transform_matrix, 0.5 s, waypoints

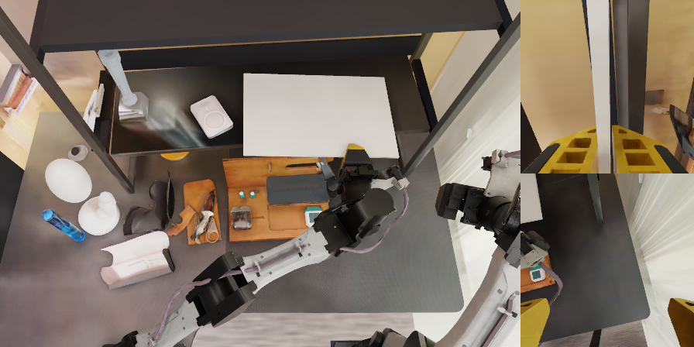R 259 -395 375, 53 -11 -84, -21 -98 -1, 90. L 424 -209 269, 100 2 -4, -4 7 -100, 5. Camera -3 -4 1089, 41 0 -91, -1 -100 0
right matrix: 0.819 -0.214 0.532 0.259 -0.183 -0.977 -0.111 -0.395 0.543 -0.006 -0.840 0.375; gripper: 0.090
left matrix: 0.014 -0.042 0.999 0.424 -0.998 0.065 0.017 -0.209 -0.066 -0.997 -0.041 0.269; gripper: 0.005

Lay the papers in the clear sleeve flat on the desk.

right matrix: 0.819 -0.213 0.533 0.259 -0.181 -0.977 -0.112 -0.395 0.545 -0.005 -0.839 0.375; gripper: 0.091
left matrix: 0.027 -0.015 1.000 0.420 -0.999 0.025 0.027 -0.203 -0.026 -1.000 -0.014 0.295; gripper: 0.000
